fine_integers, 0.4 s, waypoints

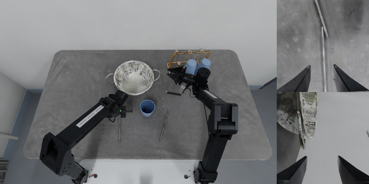R 541 -168 156, 42 91 -6, 2 6 100, 43. L 315 130 68, 17 0 -98, 1 -100 0, 32. Camera 65 6 870, 44 1 -90, 0 -100 -1
54143,-16824,15571,4424,20434,19197,4313,31456,12989,6789,-31267,-90,-2731,3165

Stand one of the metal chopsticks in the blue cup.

54590,-16840,15009,3671,20551,19155,4231,31456,12989,6789,-31257,-113,-2727,3030
